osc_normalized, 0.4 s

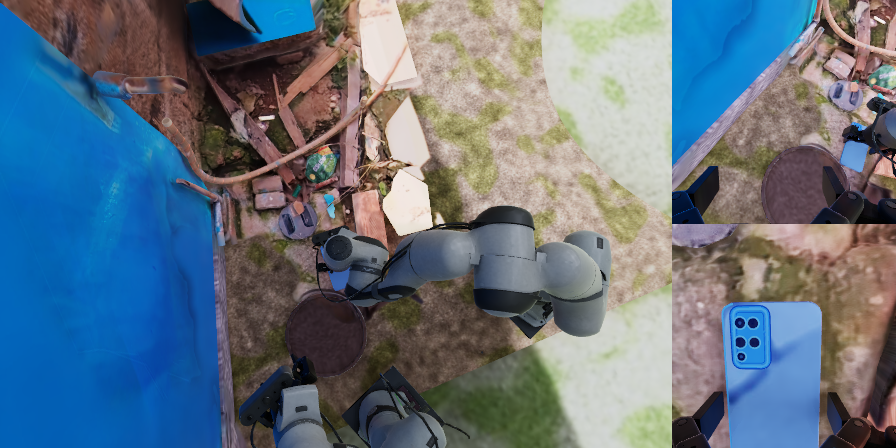R 436 92 58, -7 6 -100, -41 -91 -3, 88. L 343 363 502, 47 -2 -88, 2 -100 3, 88. Camera 415 130 1429, 10 -9 -99, -67 -74 0

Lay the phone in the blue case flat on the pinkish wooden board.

[0.002, -0.002, 0.001, 0.000, 0.000, 0.000, -0.90, 0.000, 0.000, 0.000, 0.000, 0.000, 0.000, -1.00]
